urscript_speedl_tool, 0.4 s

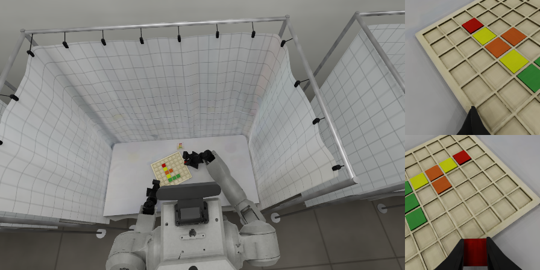R -114 1309 443, -74 67 4, 11 5 99, 22. L -291 1336 301, 7 62 78, 98 11 -17, 0. Camera 1355, 0 90 45, 100 0 0

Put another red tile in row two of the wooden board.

speedl(in_tool([0.087, 0.011, 0.105, 0.43, -0.18, -0.48]), a=5) # right
rq_move(211) # right
speedl(in_tool([0.000, 0.000, 0.000, 0.00, 0.00, 0.00]), a=5) # left
rq_move(255) # left
